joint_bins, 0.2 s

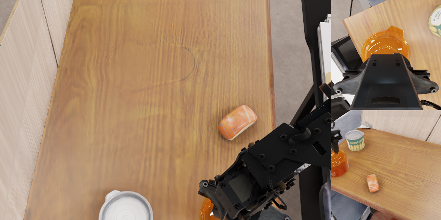R joints 37 5 25 -1 57 -34, 235 180 79, 0 1 -100, 95 -32 0, 22. Camera 299 299 566, 7 -45 -89, -99 -12 -1

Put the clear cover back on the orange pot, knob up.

128 128 129 128 128 128 79
